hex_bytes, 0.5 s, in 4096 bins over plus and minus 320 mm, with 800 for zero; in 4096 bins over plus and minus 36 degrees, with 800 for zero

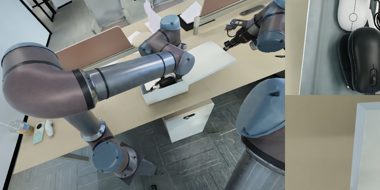R 336 581 612, -30 87 39, -93 -17 -33, 0. L 44 598 510, 4 100 1, -35 0 94, 88. Camera 1012, -21 82 53, 97 25 0

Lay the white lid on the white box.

7F08A982E8187F382BFFF8A983C7F9817808836002
